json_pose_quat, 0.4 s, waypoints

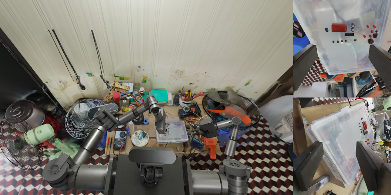R 366 -343 203, -9 81 -58, 34 58 74, 34. L 384 -119 229, 1 -31 -95, 100 -4 2, 56. Camera -84 26 1330, 55 0 -83, 4 -100 3
{"right": {"position": [0.366, -0.343, 0.203], "rotation": [0.118, -0.133, -0.880, -0.441], "gripper": 0.034}, "left": {"position": [0.384, -0.119, 0.229], "rotation": [0.115, 0.715, 0.682, -0.104], "gripper": 0.056}}

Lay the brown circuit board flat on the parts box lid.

{"done": true}
